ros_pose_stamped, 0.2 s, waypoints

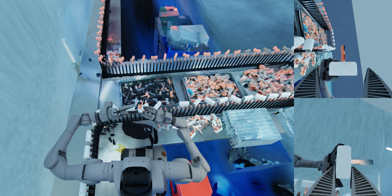R 419 -20 370, 14 91 39, 96 -22 17, 39. L 417 36 393, 19 -98 6, -15 3 99, 119. Camera -120 -38 1347, 55 -2 -83, -1 -100 1
right_pose: {position: {x: 0.4194, y: -0.0198, z: 0.3700}, orientation: {x: -0.382, y: -0.395, z: -0.683, w: 0.481}}
right_gripper: {position: 0.0390}
left_pose: {position: {x: 0.4173, y: 0.0358, z: 0.3935}, orientation: {x: 0.685, y: 0.018, z: 0.118, w: 0.718}}
left_gripper: {position: 0.1187}

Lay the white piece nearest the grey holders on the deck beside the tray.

right_pose: {position: {x: 0.4194, y: -0.0195, z: 0.3694}, orientation: {x: -0.383, y: -0.395, z: -0.683, w: 0.481}}
right_gripper: {position: 0.0342}
left_pose: {position: {x: 0.4230, y: 0.0137, z: 0.3955}, orientation: {x: 0.685, y: 0.019, z: 0.118, w: 0.719}}
left_gripper: {position: 0.1075}
